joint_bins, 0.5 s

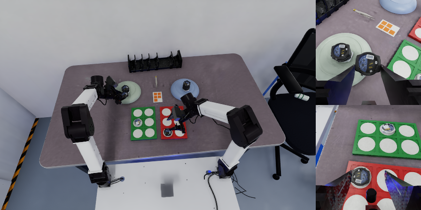R joints 26 96 56 -29 -41 -60, 259 -47 72, -6 71 -70, 100 7 -2, 60. L joints 2 109 80 -31 36 46, 457 221 106, 41 -58 -71, -80 -60 2, 46. Camera -169 34 919, 55 -2 -83, -6 -100 -1

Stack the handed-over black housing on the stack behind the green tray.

131 123 110 143 129 132 178 138 136 139 129 124 121 96
